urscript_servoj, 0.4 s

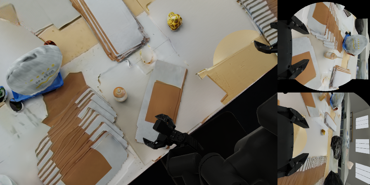R joints 25 -12 -31 -156 -3 71 42, 375 -331 240, 79 21 -57, 27 -96 3, 108. L joints 42 12 6 -150 53 48 59, 273 305 116, 58 35 -74, 50 -87 -3, 108. Camera 195 403 1412, 18 -11 -98, -51 -86 0
servoj([0.4442, -0.2136, -0.5472, -2.7294, -0.0468, 1.2391, 0.7255]) # right
rq_move(0) # right
servoj([0.7414, 0.2094, 0.1089, -2.6250, 0.9216, 0.8361, 1.0353]) # left
rq_move(0) # left

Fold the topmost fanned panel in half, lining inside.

servoj([0.7977, 0.1985, 0.0535, -2.6155, 1.0395, 0.7727, 1.2655]) # left
